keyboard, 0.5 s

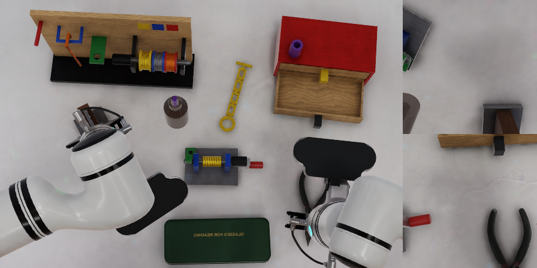R 168 903 104, 2 99 14, 99 0 -14, 14. L -158 852 234, -21 90 38, -87 0 -49, 15. Camera 916, 0 96 26, 100 0 0

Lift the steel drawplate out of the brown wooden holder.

R> x14 L> w1 x3
